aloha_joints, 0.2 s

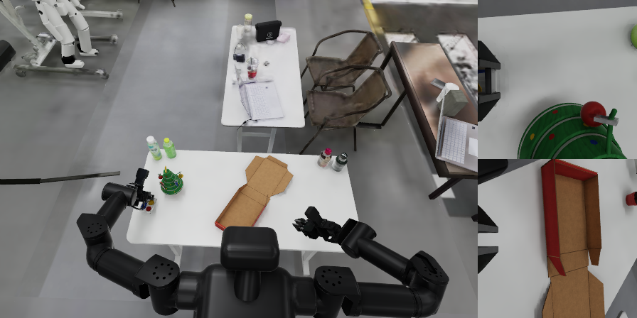R joints -63 -91 99 -128 -56 15 11, 343 -245 157, 41 57 -71, 82 -58 0, 15. L joints -63 67 -87 -70 77 41 -10, 493 499 72, 39 -8 -92, -21 -98 0, 26. Camera -103 28 1376, 55 1 -84, 3 -100 1
[-1.093, 1.167, -1.513, -1.220, 1.343, 0.709, -0.171, 0.24, -1.096, -1.587, 1.723, -2.228, -0.982, 0.264, 0.196, 0.14]

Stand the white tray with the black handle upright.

[-1.101, 1.220, -1.562, -1.284, 1.191, 0.637, -0.324, 0.09, -1.096, -1.587, 1.723, -2.228, -0.982, 0.264, 0.196, 0.15]
